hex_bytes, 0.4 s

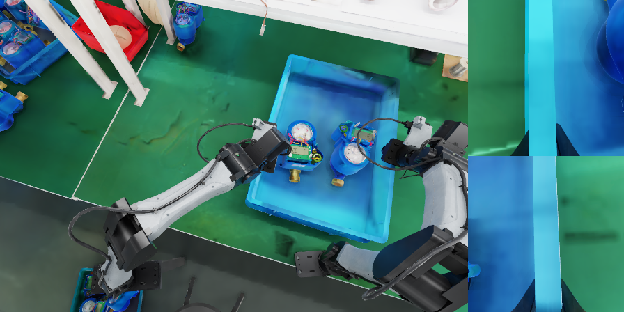R 454 669 267, 5 84 53, 94 14 -31, 13. L 76 670 262, 27 83 49, 95 -12 -30, 12. Camera 802, -2 94 35, 100 2 0

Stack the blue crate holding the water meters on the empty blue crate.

7FD8038017FF7FF800FFF8078007FB7FF80C804FFF
